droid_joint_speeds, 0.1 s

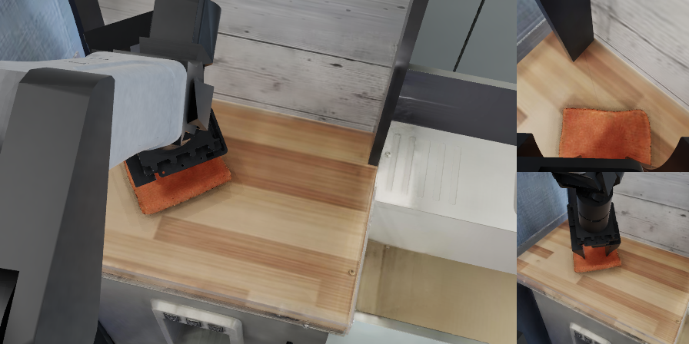R joints 6 93 47 -16 -16 -29, 320 59 22, 41 33 -85, 63 -78 1, 49. Camera -8 -124 610, 50 13 -85, 26 -97 0

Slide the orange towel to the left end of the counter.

[0.26, -0.06, -0.09, 0.16, 0.29, 0.56, 0.33]
